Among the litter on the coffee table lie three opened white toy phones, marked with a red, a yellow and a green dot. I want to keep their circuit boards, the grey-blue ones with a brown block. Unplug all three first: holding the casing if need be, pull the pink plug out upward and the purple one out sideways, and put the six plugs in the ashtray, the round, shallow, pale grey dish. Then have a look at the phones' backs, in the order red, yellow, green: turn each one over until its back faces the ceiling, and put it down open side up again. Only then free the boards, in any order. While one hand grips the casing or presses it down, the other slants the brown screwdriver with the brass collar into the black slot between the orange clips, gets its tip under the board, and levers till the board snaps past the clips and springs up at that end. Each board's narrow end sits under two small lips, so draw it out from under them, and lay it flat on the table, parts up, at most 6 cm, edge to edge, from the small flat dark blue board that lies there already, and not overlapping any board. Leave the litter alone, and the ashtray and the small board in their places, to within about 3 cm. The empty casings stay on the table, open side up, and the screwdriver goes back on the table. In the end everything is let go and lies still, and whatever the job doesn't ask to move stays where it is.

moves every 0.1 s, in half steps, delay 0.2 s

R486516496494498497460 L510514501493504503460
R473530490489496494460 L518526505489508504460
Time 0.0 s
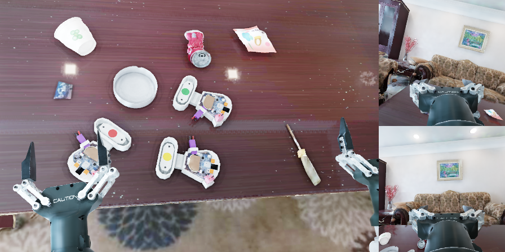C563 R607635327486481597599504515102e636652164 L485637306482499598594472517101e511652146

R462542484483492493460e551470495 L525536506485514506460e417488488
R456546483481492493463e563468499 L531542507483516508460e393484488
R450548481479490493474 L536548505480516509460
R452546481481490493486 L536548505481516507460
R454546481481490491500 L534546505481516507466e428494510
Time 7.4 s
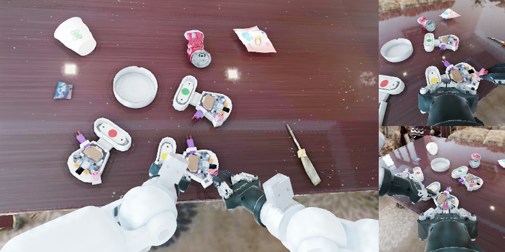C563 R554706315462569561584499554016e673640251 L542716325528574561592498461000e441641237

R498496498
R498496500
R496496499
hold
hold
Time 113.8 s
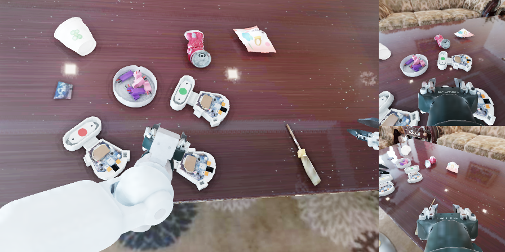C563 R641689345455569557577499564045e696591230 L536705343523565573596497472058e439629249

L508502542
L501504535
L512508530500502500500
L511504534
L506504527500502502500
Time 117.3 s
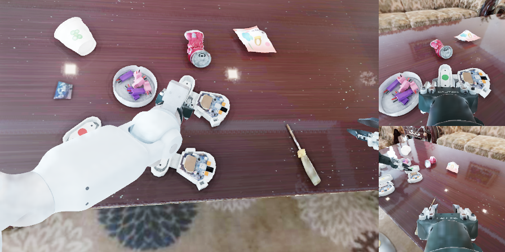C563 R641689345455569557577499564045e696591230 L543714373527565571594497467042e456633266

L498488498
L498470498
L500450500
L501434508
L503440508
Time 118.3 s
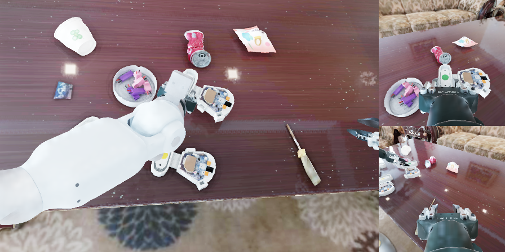C563 R641689345455569557577499564045e696591230 L543704372527565571594497466042e452629266

L499488506
L499488508
L499492506
L499494504
hold
hold
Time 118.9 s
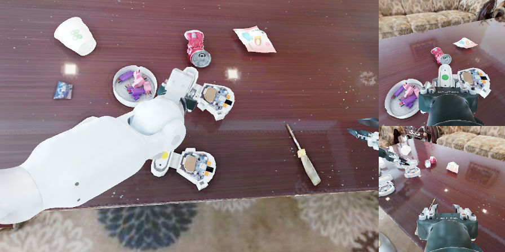C563 R641689345455569557577499564045e696591230 L543703373527565571594497466042e452629266

hold
hold
L507502495498502498490e500502500
L529510480493504491490e502506498
L561518454486508482490e505516495
L595524429480514471490e508526489
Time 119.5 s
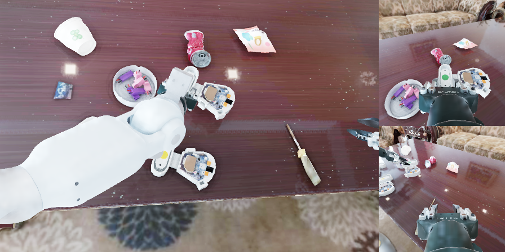C563 R641689345455569557577499564045e696591230 L544702372528565571594496466042e452629266

L629518408476518460490e512534486
L645504392473518452490e515540482
L660484376470520443490e515546478
L665456366469522437490e518550472
L663424364468522429490e519552468
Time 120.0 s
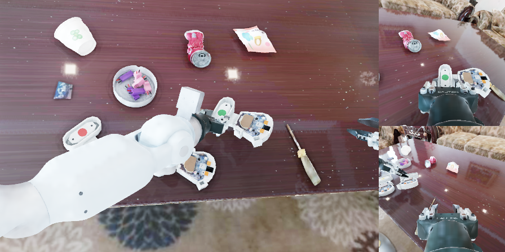C563 R641689345455569557577499564045e696591230 L570704352558563552581458459042e454637262

L651388366467518422490e521554465
L627356375465516418490e522556457
L601326391466512412490e523558453
L563306414469508409490e526556449
L519298440469502407490e525554443
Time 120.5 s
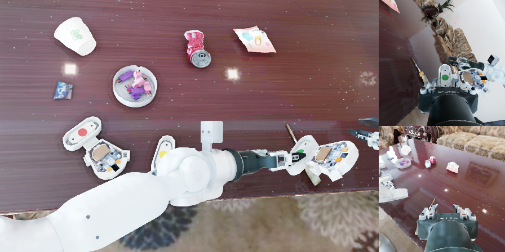C563 R641689345455569557577499564045e696591230 L605672318596512525519405474042e459651251

L475298466469496407490e525550439
L435312490471490407490e525546437
L398334509473484409490e527544437
L367368523474480413490e528540435
L344400530476476418490e526536433
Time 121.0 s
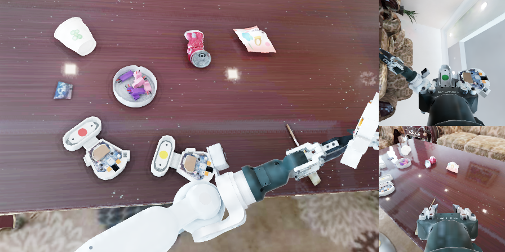C563 R641689345455569557577499564045e696591230 L592625313574444537441420496042e465663236

L332436532477472422490e526530435
L328468527478470428490e525526439
L333496520479470436490e523520441
L345516512480470444490e518516444
L362528504481472453490e517512452
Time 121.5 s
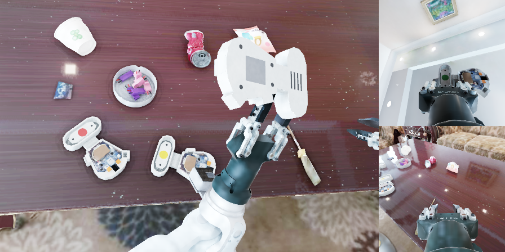C563 R641689345455569557577499564045e696591230 L553614320519423561406468488042e471670222

L385534497485476461490e514510458
L408534493488480470490e513508466
L435530490491484478490e512506475
L465516493494490487490e508504485
L488506496497498493490e505502495
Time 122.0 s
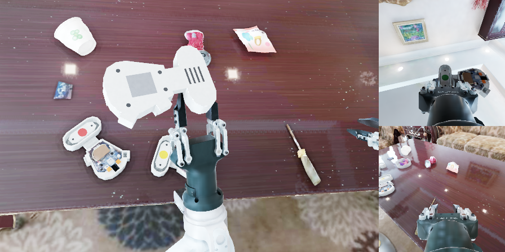C563 R641689345455569557577499564045e696591230 L523623320477433571405499468042e474672212

L498502498
L500502498
hold
hold
hold
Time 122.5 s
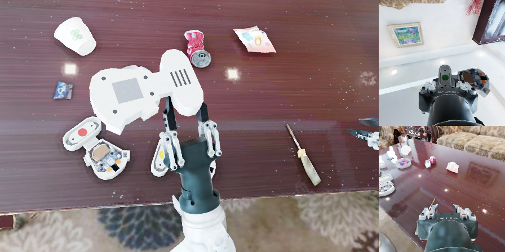C563 R641689345455569557577499564045e696591230 L520624319473435571406502466042e474673210

hold
L506498499502500500490e502500502
L522490501503504507490e501500508
L550480505506512515490e498498516
L576472507509518522490e494496525
L598468506510522530490e491494533
L619470503513526536490e488492539
L636476496516528543490e487490545
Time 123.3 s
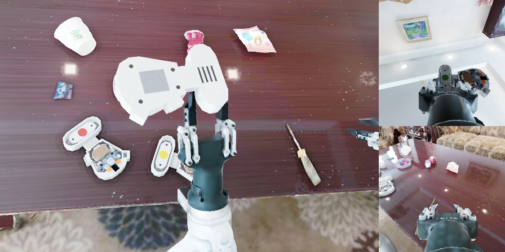C563 R641689345455569557577499564045e696591230 L534618320491429569403490477042e473672215

L651488488515530551490e487488551
L663504479516530557490e482484552
L666526472519530561490e483480558
L664552467518530567490e483476560
L655582466520526574490e481472560
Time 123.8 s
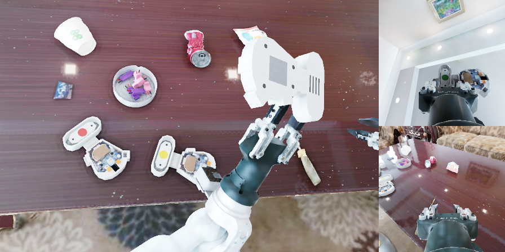C563 R641689345455569557577499564045e696591230 L573614317543427553415447497042e470668227

L638610468521522578490e481468562
L616638479521520580490e481466562
L586660490522516582490e481462562
L553676508524510584490e481458560
L518686529524504584490e479454558
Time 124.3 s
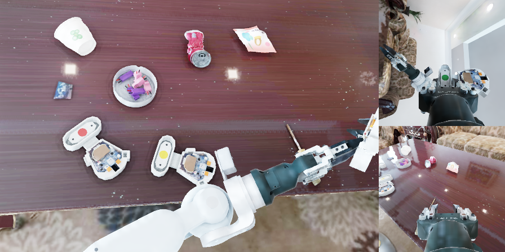C563 R641689345455569557577499564045e696591230 L605638311588464531463407497042e465661241

L481684550524498582490e482452554
L445676571526494583490e481452550
L414658591529490581490e483450546
L389632607529488577490e483450544
L368606616528484573490e484450540
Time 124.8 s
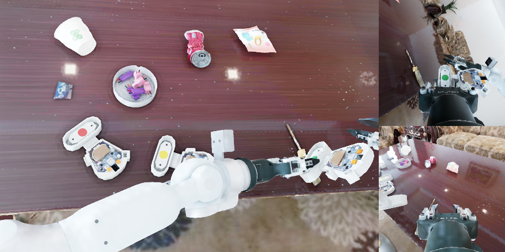C563 R641689345455569557577499564045e696591230 L606683321590530531538411475042e461650255

L355578620529482567490e485450534
L351548620530482561490e485452530
L354526614528480555490e488456527
L361504605525480548490e491460523
L376490589522482542490e491464519
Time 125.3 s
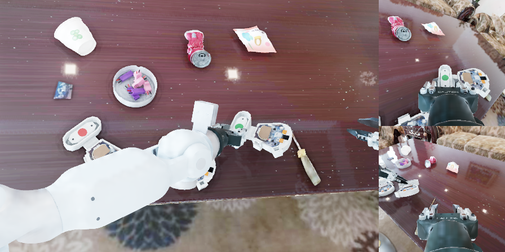C563 R641689345455569557577499564045e696591230 L573705350553565555585458468042e457638264

L390478577521484535490e492470515
L410476562516488529490e494476511
L435480543511490520490e497482508
L462486527508494511490e497488506
L486496510e500494502
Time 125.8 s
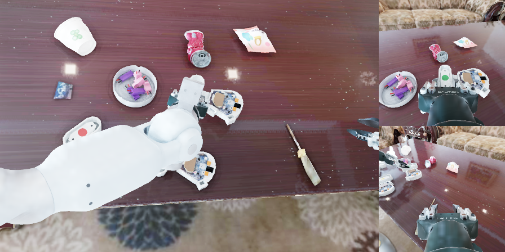C563 R641689345455569557577499564045e696591230 L545703371520566573597495477042e455630268

L495498505
L497496506
L497496504
L497498504
L497498504
L497498504
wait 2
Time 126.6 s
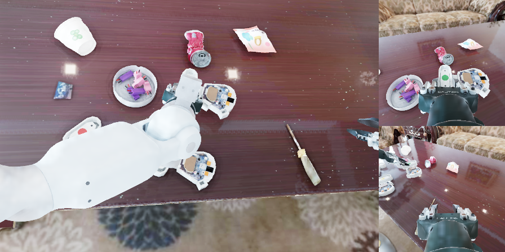C563 R641689345455569557577499564045e696590230 L544703372519565574597497478042e455629268

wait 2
R494512483504506503500 L500508500
R489526466507510505500 L500516500
R480542441509510507500 L503528496
R479542436511512510500 L507536495
R478546430511514510500 L505536497
R480546432511514510500 L502534498
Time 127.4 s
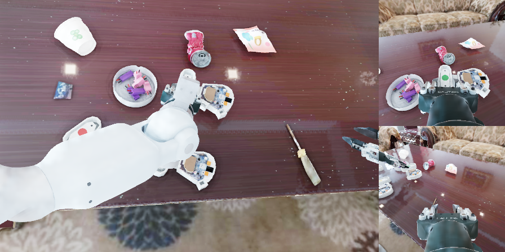C563 R638694338457561566582497556045e696588228 L543706372518564574597498478042e456630268

R476546432511512510500 L503528496
R477548434511512510500 L503524494
R472552439511514510500 L505518497
R472554443511514510500 L504516499
R479534463505506507500 L505510497
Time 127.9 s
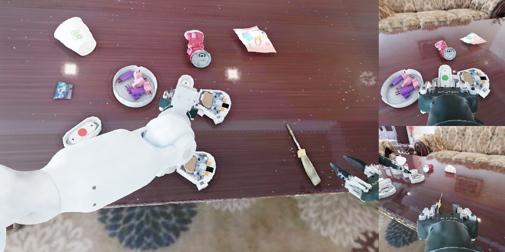C563 R633705325462548579590497545045e696590229 L543712372518565574598498478042e457632268

R488530474503504505500 L505510497
R492526485508508503500 L505510497
R489528480 L505510497
R497512492 L505508495
R506500501 L505508495498500500517
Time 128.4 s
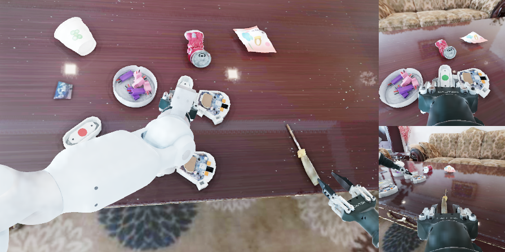C563 R628711319464542584592500539045e695597234 L543713373518564574598498478042e458633268

R504500501 L505508495498500500517
R504500503 L503508494498502500516
R504500503 L501508494498500500506
L501506496
L501504496
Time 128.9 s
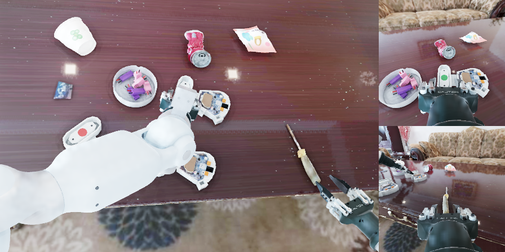C563 R628712318464542583592500539045e695598234 L544714372519564574597497478058e458633268

hold
hold
L501488494
L499476490
L495468491
L495468495
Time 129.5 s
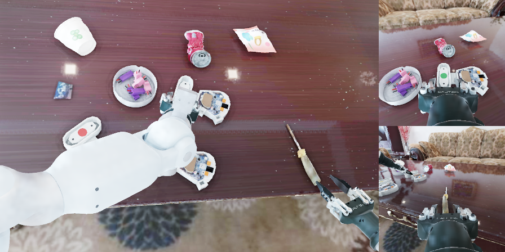C563 R628712318465542584592500539045e695598234 L544713370518565573597497478058e457633268

L497474495
L498478498
L496482499
L496482499
L496482497
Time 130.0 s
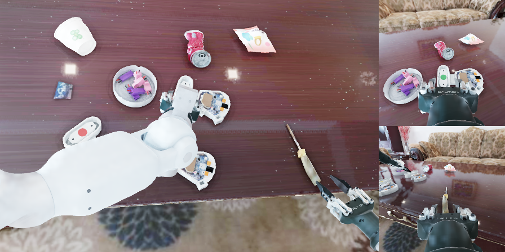C563 R628712318465542584592500539045e695598234 L543708369519565573597497478058e455631267

L496480497
Re501504490 L498486500
Re501504490 L497490504
R501504494 L497494504
L497494504
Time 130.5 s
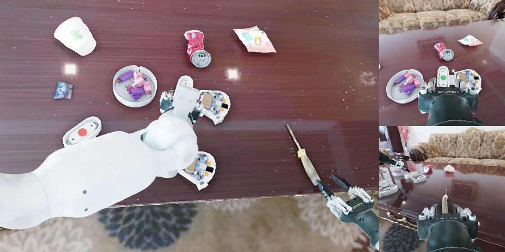C563 R628712319465542584592500539045e695599233 L543706368519565573597497478058e454630267

L497494504
L497496504
hold
hold
hold
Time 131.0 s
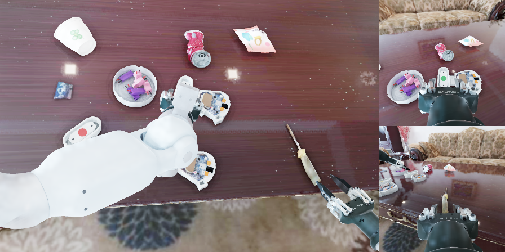C563 R628712318465542584592500539045e695599233 L543706368519565574597497478058e454630267

R494506513
R488514527
R482520542
R479522547
R481524544
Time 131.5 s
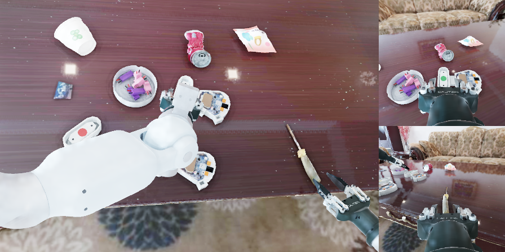C563 R626714321465542583592500539045e694601234 L543705368519565574597497478058e453630267

R487526536
R494522525
R497516518
R501510510e497518493
R499504506e499514490
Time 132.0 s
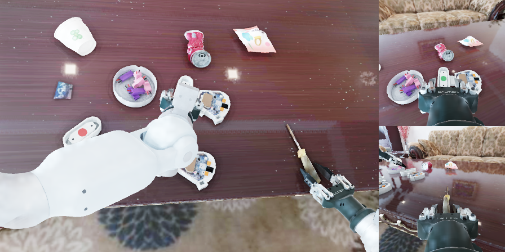C563 R623721329464542583592500539045e692610238 L543705368519565574597497478058e453630267

R500504500500502500460
R498502500500502500460
R498500500500500500465
R498500500500500502481
R498500500500500502481
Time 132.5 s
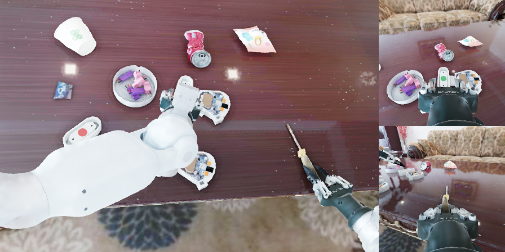C563 R623721330465542584592499539020e692611238 L543705368519565574597497478058e453630267

R500500502500500500481
R500482502
R500464502
R500446502
R498438502
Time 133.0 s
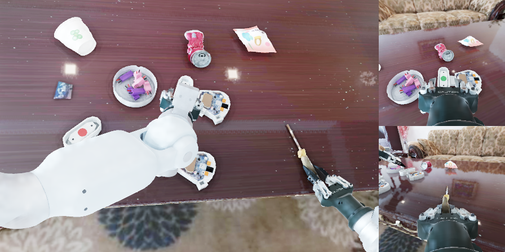C563 R623720330465542583592500539020e692610237 L543705368519565574597497478058e453630267

R496446501
R494458501
R496478501
R498490502
hold
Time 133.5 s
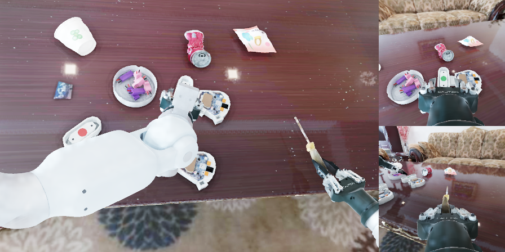C563 R623708330465542584592499539020e694601234 L543705368519565574597497478058e453630267

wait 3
R490492513497492495490
R481486521491482491490
R474472537490474486490
R472470540488472484490
R471466544488470484490
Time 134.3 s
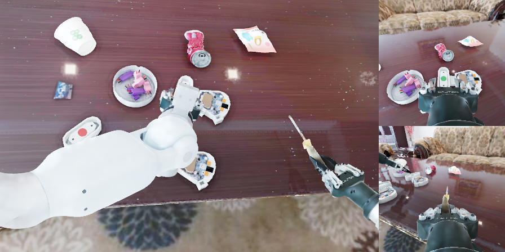C563 R619707332458550576587497550020e695599234 L543705368519565574597497478058e453630267

R474468543488470484490
R477468547490472484490 L502500498498504500460
R473468547488472484490 L505502497496506501460
R475468547488472484490 L507502495495508503460
R475468547488470486490 L512504490493510503470
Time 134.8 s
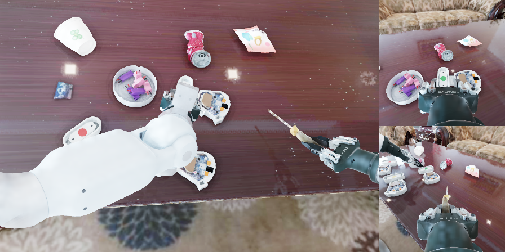C563 R612701340449566554569494572020e693600239 L543705368519566573597498476029e453629267

R475472547488470486490 L514506488492512503482
R475472549488472484490 L514506488490512503495
R473474549488472484490 L512508490492512503500
R473478547490474486490 L511508492493510503500
R487488532493486491490 L509508491494506501500
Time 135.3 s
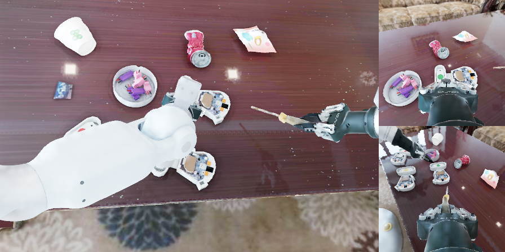C563 R605694348447579530544496590020e688606254 L545706366524571566595498468000e453627268

R490492525493488491490 L511504494496506499500
R491498519493486491490 L511504496496506501500
R480492523495486493490 L507504497498506502500
R491496519495490493490 L509504495
R494498515497494495490 L505506493498504500500
